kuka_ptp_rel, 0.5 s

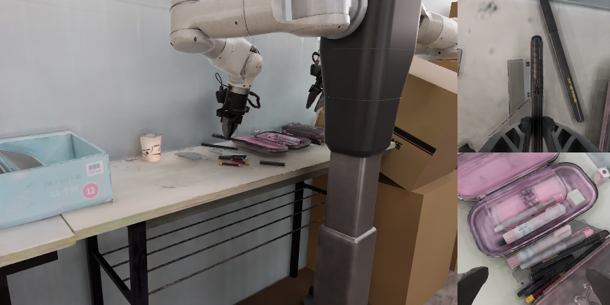R joints -155 -22 148 -132 34 47 49, 281 -283 142, 28 37 -89, 80 -60 0, 82. L joints 6 -62 14 -101 -153 7 72, 409 41 59, 25 1 -97, 6 -100 1, 8. Camera -405 869 315, 68 -69 -26, -71 -70 1

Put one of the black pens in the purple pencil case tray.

L: PTP_REL {A1 1.23, A2 -5.17, A3 -2.90, A4 -0.59, A5 -0.59, A6 -2.69, A7 -2.78}
L: GRIP(1.4)
